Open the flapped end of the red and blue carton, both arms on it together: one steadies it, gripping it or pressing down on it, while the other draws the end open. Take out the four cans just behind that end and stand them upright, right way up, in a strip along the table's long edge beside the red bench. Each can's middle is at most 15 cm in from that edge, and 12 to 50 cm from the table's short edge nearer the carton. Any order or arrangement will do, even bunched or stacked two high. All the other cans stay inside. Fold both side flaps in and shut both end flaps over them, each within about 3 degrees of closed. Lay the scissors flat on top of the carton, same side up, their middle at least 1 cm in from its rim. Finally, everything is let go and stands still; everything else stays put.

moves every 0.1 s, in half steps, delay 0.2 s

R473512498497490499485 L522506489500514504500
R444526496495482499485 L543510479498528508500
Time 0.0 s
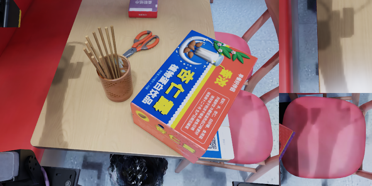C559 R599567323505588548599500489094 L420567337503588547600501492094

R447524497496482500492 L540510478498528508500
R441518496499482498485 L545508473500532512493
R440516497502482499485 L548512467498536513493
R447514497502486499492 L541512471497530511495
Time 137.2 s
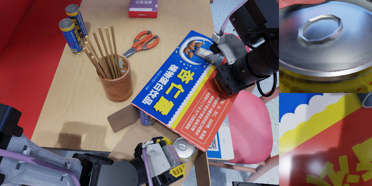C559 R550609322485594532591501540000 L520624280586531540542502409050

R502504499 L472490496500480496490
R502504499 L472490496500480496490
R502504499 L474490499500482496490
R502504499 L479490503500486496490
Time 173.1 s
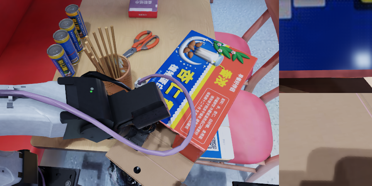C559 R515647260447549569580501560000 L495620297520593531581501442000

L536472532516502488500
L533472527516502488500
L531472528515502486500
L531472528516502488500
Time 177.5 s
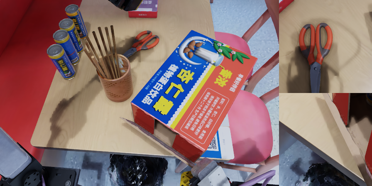C559 R520617268446548569580506559000 L493571361536577553570515430042

R526506531503498489500 L524528539486534480500
R521508523503498489500 L524526528487530482500
R516510519503496489500 L523534523489530481507
R518514517502496487500 L527538521489534478507
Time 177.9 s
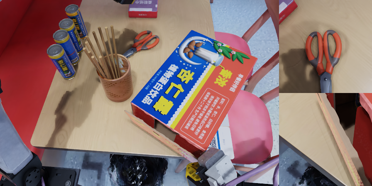C559 R523615272446547570580505559000 L490574371541577550566513426047

R521514523501498490500 L525542534492534475500
R515512517501496490500 L523536523491530477500
R514514515503496489500 L522546517491530477506
R513514518501496490500 L526550512493534476506
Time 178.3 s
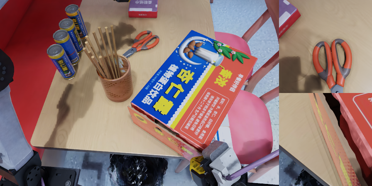C559 R525614275446547570581505559000 L488579381548574547561510422053

R515514521502496492500 L525560518493536474500
R511512514500496493500 L522560505489530478500
R510514513504500491500 L519580493487530482500
R509512515507502491500 L521586480487534482500
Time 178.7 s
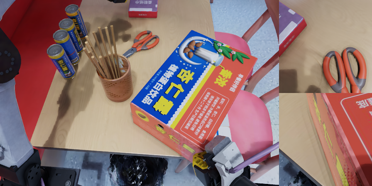C559 R527613277445549568579505561000 L485586392556570545556509418059

R508514514507504491500 L518592480489536481500
R510514513507504491500 L518578480487532482500
R510512513505504492500 L516582469488530484500
R510512513505504492500 L518582456488532484500
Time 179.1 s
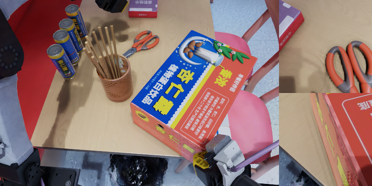C559 R527613277444549567578506562000 L482597395560568541550507414059

R510512513505504492500 L517586448488534484500
R510512513506506494500 L518570452488530484500
R510512513504506495500 L520562451488526484500
R510512513504506495500 L523554449486524485500
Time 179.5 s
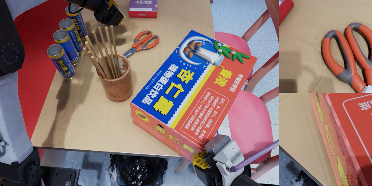C559 R527613277444549567578505562000 L480608394564568536543507410059

R510512513504506495500 L524552446485524486500
R510512513504506495500 L524544446485522486500
R510512513505506492500 L522542447484520484500
R510512513505506492500 L522542447482518485500
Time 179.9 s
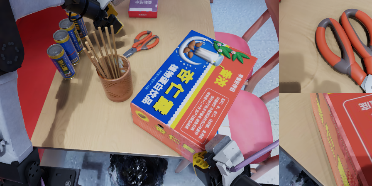C559 R527613277443549567578505562000 L478614393565568534539508408059

R510512513505506492500 L523538449482516485500
R513512513505504492500 L524534451482516485500
R513512513505504492500 L525536448479516485500
R513512513505504492500 L525534448479516485500
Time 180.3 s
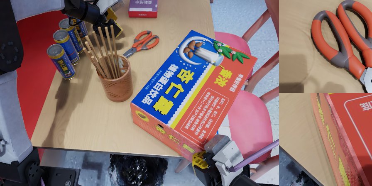C559 R526613277443549567578505562000 L477618392566568533537509407059

R513512513505506492500 L526532450479516485500
R513512513504506495500 L524528451477514486500
R513512513504506495500 L525524452479514485500
R513510513504506495500 L527522451479514485500
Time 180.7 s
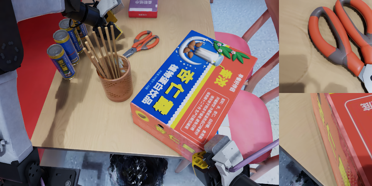C559 R526613277443549567578505563000 L477620391566568532536509407059

R513512513503506493500 L527522451479514485500
R514512512505506492500 L527522451479514485500
R514512512505506492500 L524518455480512486500
R514510512505506492500 L522510463484510489500
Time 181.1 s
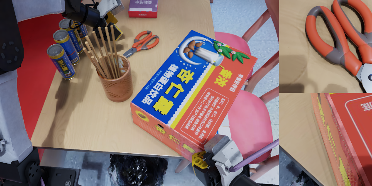C559 R526613277443549566578505563000 L477621390567568530535508407059

R514510512505506492500 L518502475489508490500
R514512512505506492500 L512496486493506492500
R514512512505506492500 L507496491497504495500
R514510512505506492500 L503498498
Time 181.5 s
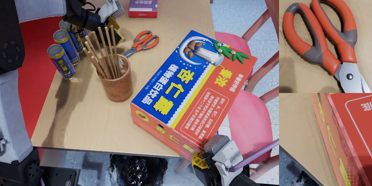C559 R526613277443549566578505563000 L479623386570567524532500405059

R514512512505506492500 L503496501
R514512512505506492500
R514510512505506492500
R514510512505506492500
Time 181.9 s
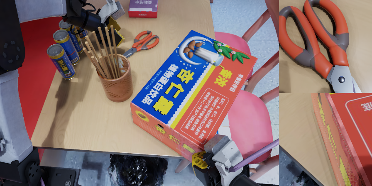C559 R526613277443549566578505563000 L480623385572566521531497405059

R514510512505506492500
R514510512505506492500
R514510512505506492500
R514512512505506492500
R514510512505506492500
R514510512505506492500
R514510512505506492500
R514510512505506492500
R514510512505506492500
R508506493502506492500 L507522503500504507513
R500502472501506490500 L514546501499512514513
R497492455497502488514 L521570499498516520517
R490474445493498492509 L519584493493520523510
R496448446484494496533 L515584491493520523515
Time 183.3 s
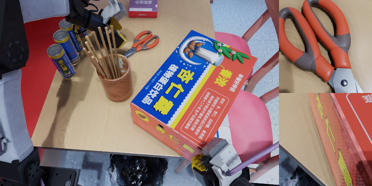C559 R527615275447551568578499562002 L482625386571567519527499404073

R504434449479488492526 L512578493494520525510
R513434448476482484540 L504564491496514521507
R519440442472476477529 L501552490496508516500
R522444440472474473540 L497542490496504512500
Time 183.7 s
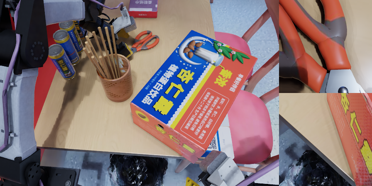C559 R525607267446557562575499566043 L486638385566575510517499401090

R524448439473472470531 L495538496496500509500
R522468454480478475517 L495528499497500507500
R518492468486484480500 L495526496497498507500
R516508481493490485500 L494526494494498506500
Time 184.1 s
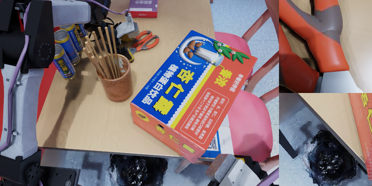C559 R526596260445568549568502573092 L487643385563577508513500401091

R509504483495490491500 L493526492494498506500
R502500485495492496500 L493526492494498506500
R500498484493494497500 L483526503493494509490
R499496487495494499500 L474526511495490510489
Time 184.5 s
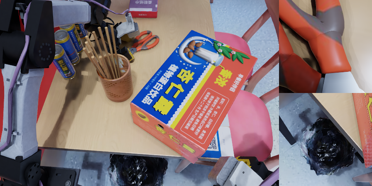C559 R528597259448572546566499575094 L487643385563577508513500401091

R497494490 L464524517493486511482
R497496495 L454526521494482513488
R498496497 L460524515493484511493
R497496499 L455524518493484511487
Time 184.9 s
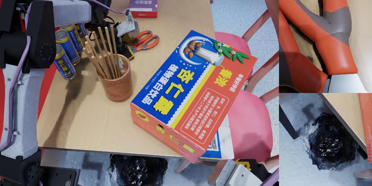C559 R528597257448574543564500577094 L487643386562578509515500401073

L451524520493482511488
L449524519491482512493
L454524513493484511500
L455524511493486511488
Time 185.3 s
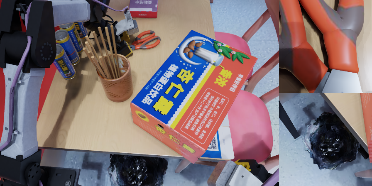C559 R528596257448574542563500578094 L485643389561578512518500402059

L455524511493486511488
L453524512491484512493
L453524514491484512500
L455524511493486511500
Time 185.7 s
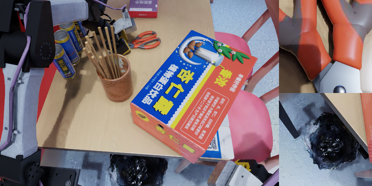C559 R528596257448574542563500578094 L483643390560579513521500402047

L459524506493488511500
L463524501492490510500
L464524503492490510500
L464524503492490510500
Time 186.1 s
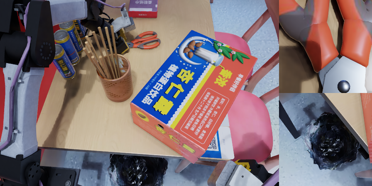C559 R528596257448574542563500578094 L482643392558580515524500403047

L465524500492490510500
L468524498493492509500
L472524496493492509500
L475522494493494509500
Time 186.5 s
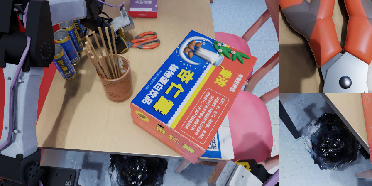C559 R528596257448574542563500578094 L481643393557580515525500403047

L475524494493494509500
L490512492494496506500
L505500490493498504500
L516498492495498503510
L526498493495500503510
L528500492496500500506
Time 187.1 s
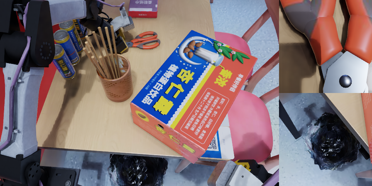C559 R528596257448574542563500578094 L480643393556581515526500403049

L534500491
L538500489
L540502490
L539502488497504495500
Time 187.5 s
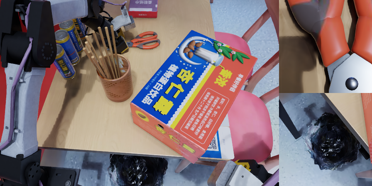C559 R528596257448574542563500578094 L481643394554583516528500404056

L538506489497504495500
L536510490497504495500
L532512490497504495500
L528512488498504497500
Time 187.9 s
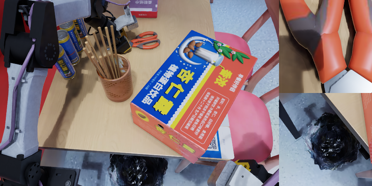C559 R528596257448574542563500578094 L483643394554583516528500404056

L525510487496504498500
L525512487496504498500
L524512486496506498500
L524512486496506498460
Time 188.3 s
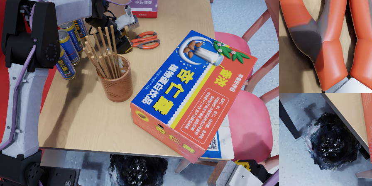C559 R528596257448574542563500578094 L484643395554582517529500404056

L522510487496506498460
L521512485496506498463
L515510486496504498474
L515510486496504498474
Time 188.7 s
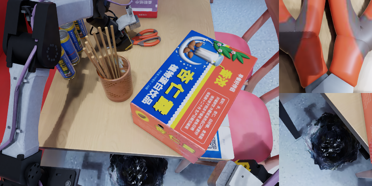C559 R528596257448574542563500578094 L485643395555582517528501404027

L515510486496504498474
L515510486
L515512486496504498490
L515510486
L515512486
L515512486
L515510486
L515512486
L515510486
L511502491
L506494494
L502480496
L497468499
L495452499
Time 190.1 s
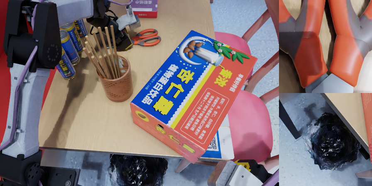C559 R528596257448574542563500578094 L485643395555582516528500404027

L492434498
L496438498
L502442503504504495490
L503446510508502493490
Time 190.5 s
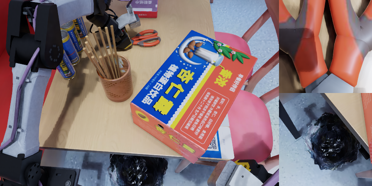C559 R528596257448574542563500578094 L485642393553584512528496404027

L505446513509502492490
L507448515511502491490
L507448515511502491490
L507452515511502491490
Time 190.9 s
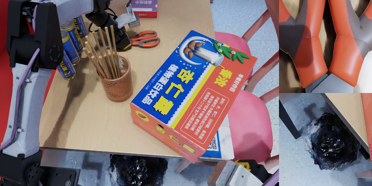C559 R528596257448574542563500578094 L484641392552585510528494404027

L508454514511502491490
L506458510509502492490
L506462510509502492490
L505462509508502493490
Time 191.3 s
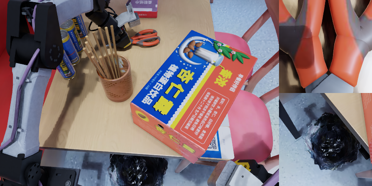C559 R528596257448574542563500578094 L484640393552584511527495404027

L505468509509500495490
L504478507505500497490
L502494503
L501508497
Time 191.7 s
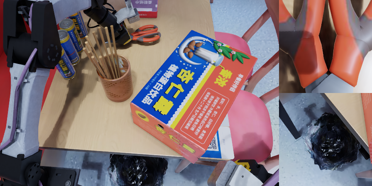C559 R528596257448574542563500578094 L485635394555582513526498404027

L498514497
L498514497
L498514497
L498514497
L498514497
L498514497
L498512497
L498514497
L498512497
L498512497
L509492495498496501490
L518472491498490501490
L535444484498484501490
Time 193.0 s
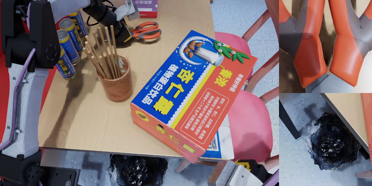C559 R528596257448574542563500578094 L485633395556582514526499404027

L545414478501478502490
L561378470505474501490
L569352463509472499490
L568348454509468499490
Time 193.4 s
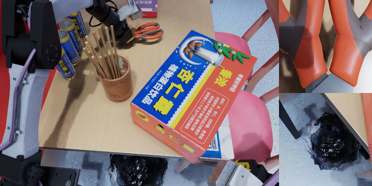C559 R528596257448574542563500578094 L489631392554583514533495406027

L563362446505464501490
L559386432502462503490
L558402421500462504490
L546424421500466504490
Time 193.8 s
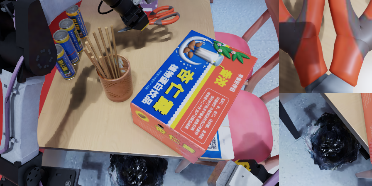C559 R528596257448574542563500578094 L502610385553582523544498410027

L538434428504472502490
L528440439507474503490
L527448440508478502490
L526454438510480501490
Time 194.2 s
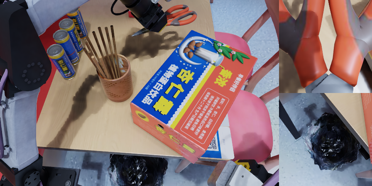C559 R528596257448574542563500578094 L513602370548584526552496415027

L527456432512484500490
L531460432514488496490
L534462435516490495490
L533466438516490492490
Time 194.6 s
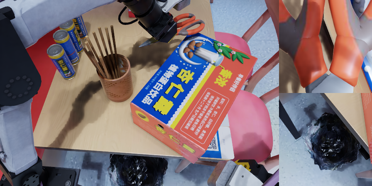C559 R528596257448574542563500578094 L517600357544586526557496418027

L532472441516492492490
L529478440516494492490
L530480445516494492490
L529484447517494490490
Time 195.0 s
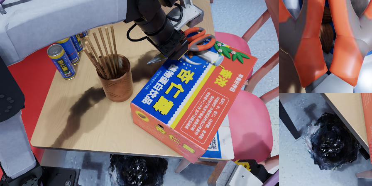C559 R528596257448574542563500578094 L522602343543587525556496417027

L530488449517494490490
L526488458517494490490
L527486472517492490490
L523490479514492489490
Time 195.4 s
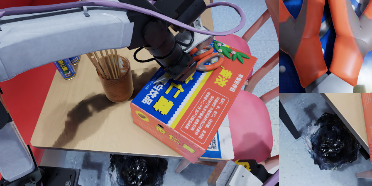C559 R528596257448574542563500578094 L526606330543587525554497416027

L519494484514492492490
L515496486512494493490
L512496488510496494490
L508498490509496495490
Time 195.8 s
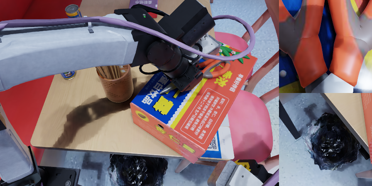C559 R528596257448574542563500578094 L529607326545585528555498417027

L503502493508496498490
L503504493506498499490
L501510495506498499490
L500514493
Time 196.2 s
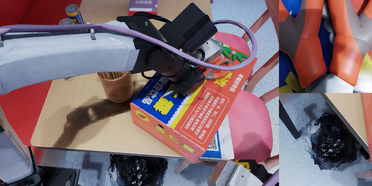C559 R528596257448574542563500578094 L530608325546583530556499417027

L500518493
L500518493
L500518493
L500518493
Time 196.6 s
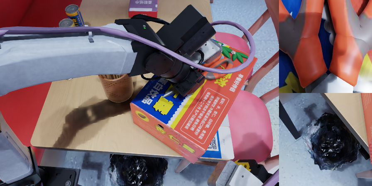C559 R528596257448574542563500578094 L531608325548582532556499417027

L499518494
L499518494
L499518494
L499518494
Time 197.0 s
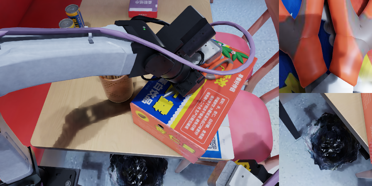C559 R528596257448574542563500578094 L531608325548581532556499417027

L499518494
L499518494
L499518494
L499518494500500504532
L499518494500500504532
L497518495500498504527
L489518502500496507500
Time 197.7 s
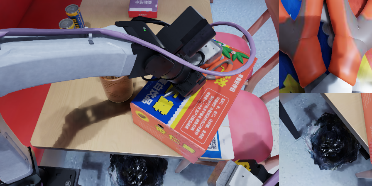C559 R528596257447574542563500578094 L531608325548581533556499417031

L488518503500496507500
L488518503498496508500
L488518503498498508500
L487492501500498507500
L483466499499498505500
L470438490500498504511
L457412484503498501511
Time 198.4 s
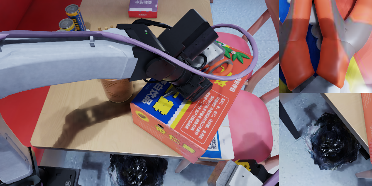C559 R528596257447574542563500578094 L532608323549581532556499417057

L447386474508498490519
L440362471513498483513
L438356467515498479520
L434370465515498482514
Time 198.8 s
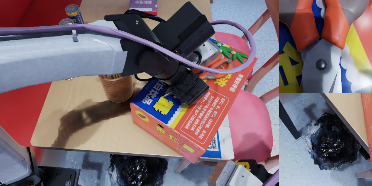C559 R528596257447574542563500578094 L526602320546583531556500417077

L453416477512498488508
L470452490509498495500
L486476499505498497500
L492482502
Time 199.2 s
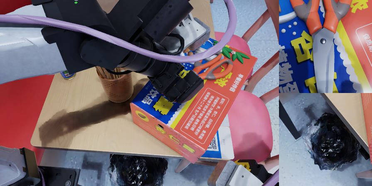C559 R528596257447574542563500578094 L518585315553577535556499417094

L495478503505498497500
L498474504506498494500
L499472505506498494500
L500472504506498494500
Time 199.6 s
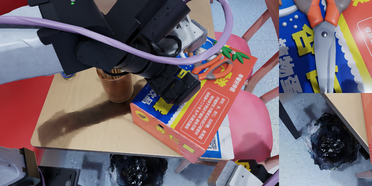C559 R528596257447574542563500578094 L517586314552578534556499417094

L501474502506498494500
L503478501504500495500
L503482501
L503490501
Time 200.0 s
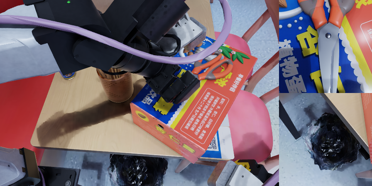C559 R528596257447574542563500578094 L516585315552577536557501418094

hold
hold
hold
hold
